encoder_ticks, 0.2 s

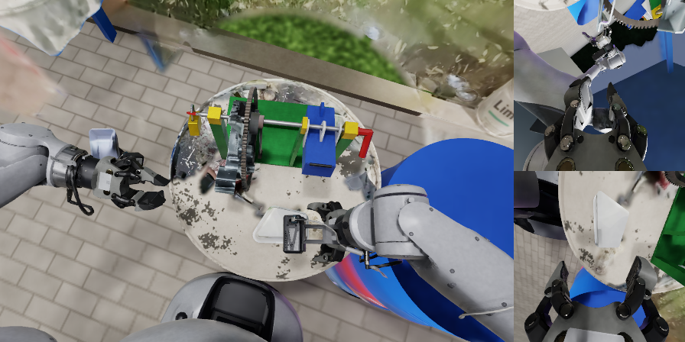R joints 16 -36 -14 -117 -6 -40 61, 319 -114 140, -9 34 -94, 97 25 -1, 107. L joints 69 4 -55 -112 -103 30 -61, 297 201 271, 4 -99 -16, 84 -5 54, 27. Camera 233 -4 805, 27 8 -96, 28 -96 0
2234,1637,1894,715,1983,1589,2746,107,2835,2096,1424,770,874,2386,1355,27

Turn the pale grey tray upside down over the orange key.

2247,1660,1895,709,1992,1572,2754,108,2835,2096,1424,770,874,2386,1355,28
